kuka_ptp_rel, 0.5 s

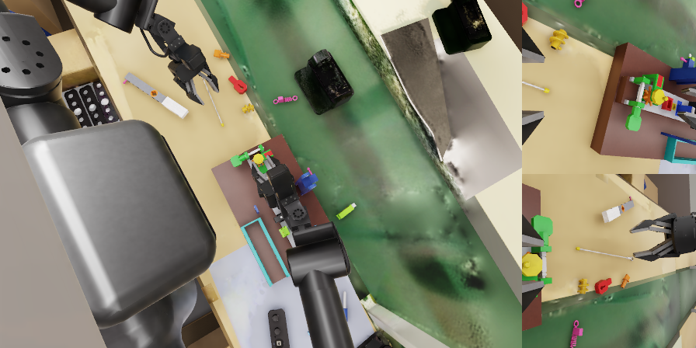R joints -39 -41 85 -111 -35 17 16, 279 80 159, 2 85 -52, 100 -3 -1, 35. L joints -57 96 -108 -112 30 -7 -29, 239 334 151, 16 -60 -79, -97 -26 1, 47. Camera 192 -67 973, 8 16 -98, 88 -48 0

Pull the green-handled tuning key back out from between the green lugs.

R: PTP_REL {A1 0.00, A2 0.00, A3 0.04, A4 -0.07, A5 -0.19, A6 0.13, A7 -0.13}
R: GRIP(34.4)
L: GRIP(47.0)
